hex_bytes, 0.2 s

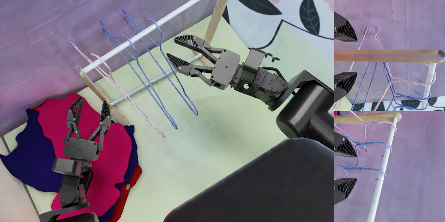R 20 567 315, -89 4 45, 44 -15 89, 37. L -204 672 209, 13 0 99, 99 8 -13, 56. Camera 968, 0 96 27, 100 0 0

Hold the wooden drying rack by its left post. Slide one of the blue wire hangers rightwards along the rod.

7F880A8CC7FC808815A967FD7EB8BD7EA7F581378E
